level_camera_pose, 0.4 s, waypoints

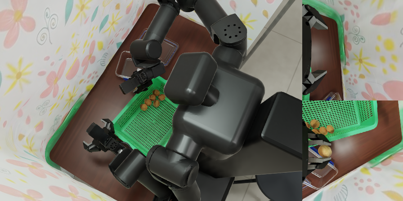R -73 1240 428, -40 92 2, -51 -24 82, 36. L -239 1181 211, -64 61 48, 60 0 80, 107. Camera 1382, 0 96 28, 100 0 0
R482810357460592502449476582036 L440795303436561548560500580107

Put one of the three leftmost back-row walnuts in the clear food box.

R476815384460591496462487591000
